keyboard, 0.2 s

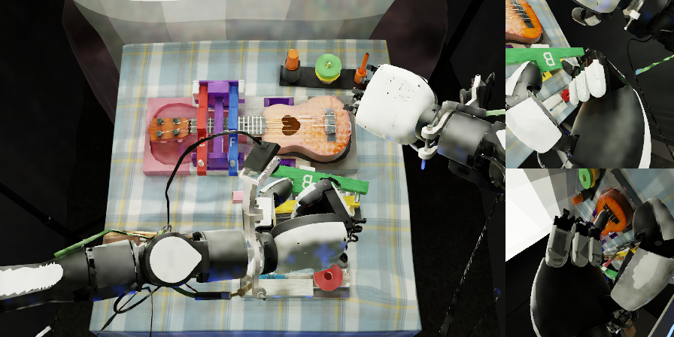R 188 750 356, -9 99 7, 80 11 -59, 40, tips 41 108 71, 45 46 83, 26 79 3, 39 82 -12, 57 74 -22. L 52 715 228, 8 74 66, 98 5 -18, 35, tips 23 -103 81, 24 -46 86, 19 -76 14, 35 -76 4, 52 -75 -7. Camera 869, -3 94 34, 100 3 0

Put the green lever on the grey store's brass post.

R> a1 r1 s1 z6 L> f20 w2 k3 q11 l2 x35
